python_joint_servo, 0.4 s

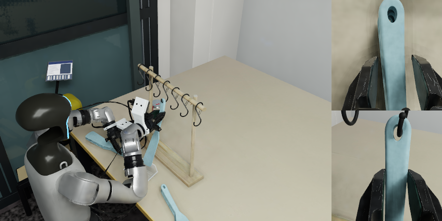R joints -56 -14 28 -12 47 44 -47, 413 5 263, 98 21 3, 21 -97 10, 20. L joints -59 52 -60 41 -32 12 -75, 325 152 30, 3 -62 -78, -96 -24 15, 32. Camera -218 -757 957, 54 62 -57, 76 -65 0
right.servo_j([-0.982, -0.252, 0.485, -0.208, 0.812, 0.776, -0.820])
right.gripper.move(0.020)
left.servo_j([-1.030, 0.913, -1.053, 0.718, -0.559, 0.212, -1.301])
left.gripper.move(0.032)

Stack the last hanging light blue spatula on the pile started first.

right.servo_j([-1.137, -0.278, 0.226, -0.177, 1.218, 1.195, -0.903])
right.gripper.move(0.000)
left.servo_j([-1.089, 1.045, -1.021, 0.558, -0.625, 0.342, -1.332])
left.gripper.move(0.033)
